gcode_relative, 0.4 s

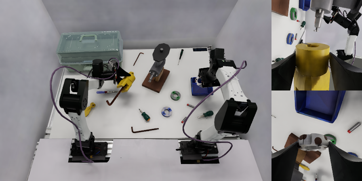R 345 -343 163, 32 -20 -92, -95 -5 -32, 58. L 374 82 155, 17 -97 -15, 16 -13 98, 63. Camera -167 25 946, 50 2 -87, -1 -100 -2

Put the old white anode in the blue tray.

T1 G91 G1 X28.8 Y-33.5 Z-21.3 A2.9 B8.3 C-1.4 S16.8
T2 G91 G1 X0.0 Y0.0 Z0.0 A0.0 B0.0 C0.0 S21.0
